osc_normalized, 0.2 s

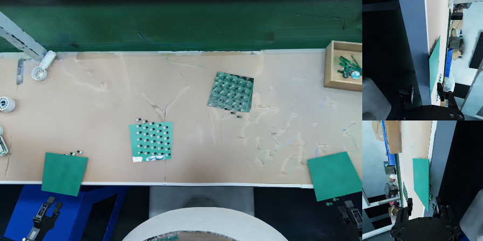R 66 -404 35, 91 16 -38, -36 -10 -93, 48. L 74 454 10, 88 -28 -37, 37 -6 93, 50. Camera 162 1 853, 20 7 -98, 0 -100 -7

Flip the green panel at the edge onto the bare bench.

[0.002, 0.002, -0.088, 0.003, -0.005, -0.004, -0.37, 0.002, 0.002, 0.000, 0.000, 0.000, 0.000, -0.38]
